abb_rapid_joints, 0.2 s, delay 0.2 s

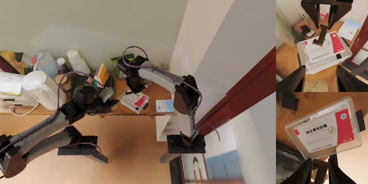R joints 50 112 102 -75 3 108, 260 -16 171, 9 4 -100, -85 -53 -10, 22. L joints -41 46 26 -11 12 10, 197 89 194, 49 -72 -49, -84 -55 -4, 40. Camera -184 -23 922, 50 -1 -87, -1 -100 1
T_ROB_R: MoveAbsJ [49.6,112.1,102.3,-75.2,2.5,107.7], vmax, fine, tool0;
T_ROB_R: g_MoveTo 21.9;
T_ROB_L: MoveAbsJ [-41.2,46.0,26.2,-10.5,12.3,9.6], vmax, fine, tool0;
T_ROB_L: g_MoveTo 40.4;

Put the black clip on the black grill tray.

T_ROB_R: MoveAbsJ [52.4,112.5,105.9,-77.6,3.0,105.6], vmax, fine, tool0;
T_ROB_R: g_MoveTo 0.0;
T_ROB_L: MoveAbsJ [-41.9,45.3,27.4,-10.6,12.0,8.9], vmax, fine, tool0;
T_ROB_L: g_MoveTo 39.7;
